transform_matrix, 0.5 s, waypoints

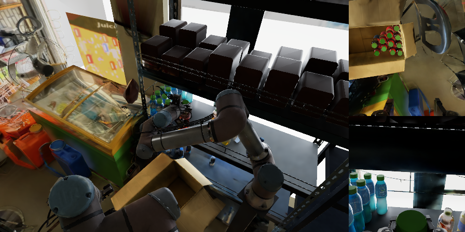R 571 -271 337, 36 -86 -36, -92 -39 0, 40. L 313 387 418, 41 -5 -91, 5 100 -3, 57. Camera -67 361 1055, 56 -48 -67, -65 -76 0
right matrix: 0.140 -0.921 0.364 0.571 -0.333 -0.390 -0.859 -0.271 0.933 -0.001 -0.361 0.337; gripper: 0.040
left matrix: -0.909 0.048 0.414 0.313 0.031 0.998 -0.048 0.387 -0.415 -0.031 -0.909 0.418; gripper: 0.057

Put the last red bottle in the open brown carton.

right matrix: 0.321 -0.444 0.836 0.548 -0.162 -0.896 -0.414 -0.169 0.933 -0.002 -0.360 0.199; gripper: 0.000
left matrix: -0.909 0.048 0.414 0.313 0.031 0.998 -0.048 0.387 -0.416 -0.030 -0.909 0.418; gripper: 0.058
